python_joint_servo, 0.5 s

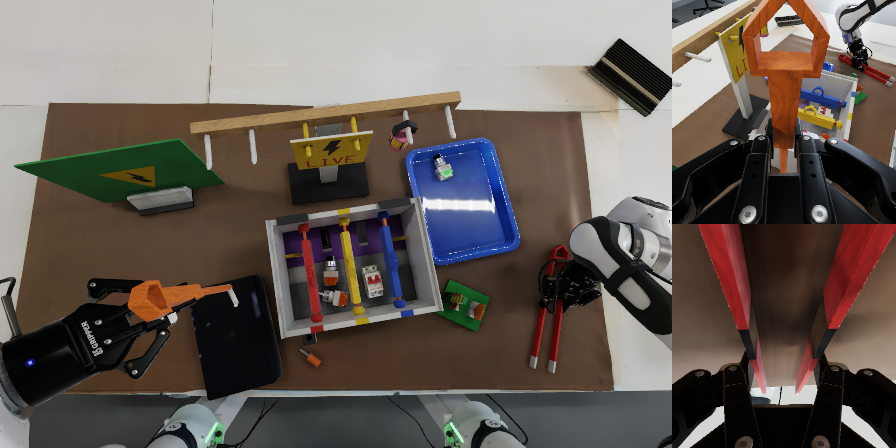R joints -19 22 -4 -115 -6 93 -7, 354 -592 17, -68 15 -72, -23 -97 1, 50. L joints -73 -68 41 -146 20 143 19, 417 219 433, 43 -74 -52, -86 -51 1, 20. Camera 454 18 866, 15 -2 -99, 0 -100 2
right.servo_j([-0.332, 0.378, -0.074, -1.999, -0.103, 1.622, -0.124])
right.gripper.move(0.050)
left.servo_j([-1.271, -1.185, 0.719, -2.543, 0.353, 2.492, 0.340])
left.gripper.move(0.020)

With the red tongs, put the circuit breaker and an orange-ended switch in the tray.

right.servo_j([-0.303, 0.177, -0.054, -2.055, -0.074, 1.547, -0.099])
left.gripper.move(0.000)
